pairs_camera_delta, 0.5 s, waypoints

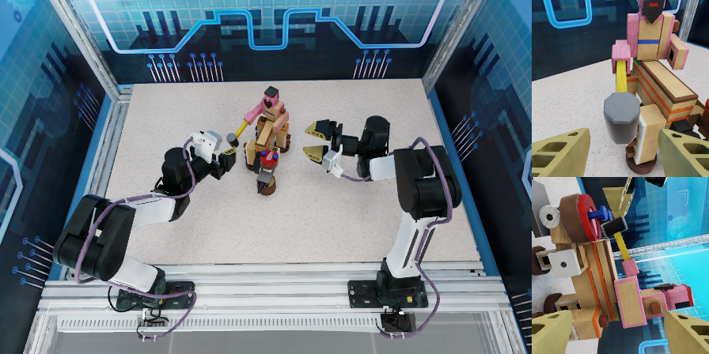R 119 -102 940, -98 -14 13, 0 -67 -74, 64. L -112 -87 937, 59 -60 54, 81 50 -32, 47. Camera 933, -2 -49 -87

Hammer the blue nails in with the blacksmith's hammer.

R: rotation rx=+0.1 ry=+0.0 rz=+0.0 grip=-1 | L: position x=+11 y=-16 z=+6 rotation rx=+2.0 ry=+0.2 rz=-0.9 grip=+1
